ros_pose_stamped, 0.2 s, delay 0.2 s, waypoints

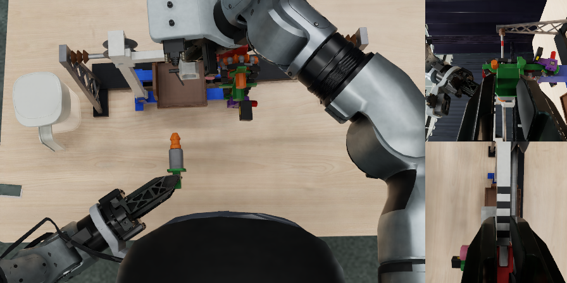R 335 53 237, -3 48 -87, 99 10 2, 11. L 171 72 205, 58 -82 1, 5 2 -100, 18. Camera 109 20 821, 18 0 -98, 2 -100 0
right_pose: {position: {x: 0.3354, y: 0.0527, z: 0.2373}, orientation: {x: -0.648, y: -0.719, z: -0.175, w: 0.180}}
right_gripper: {position: 0.0107}
left_pose: {position: {x: 0.1714, y: 0.0715, z: 0.2048}, orientation: {x: -0.197, y: 0.675, z: -0.672, w: 0.232}}
left_gripper: {position: 0.0176}

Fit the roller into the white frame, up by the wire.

right_pose: {position: {x: 0.3307, y: 0.0490, z: 0.2268}, orientation: {x: -0.652, y: -0.717, z: -0.164, w: 0.181}}
right_gripper: {position: 0.0000}
left_pose: {position: {x: 0.2101, y: 0.0622, z: 0.1997}, orientation: {x: -0.197, y: 0.676, z: -0.670, w: 0.235}}
left_gripper: {position: 0.0000}
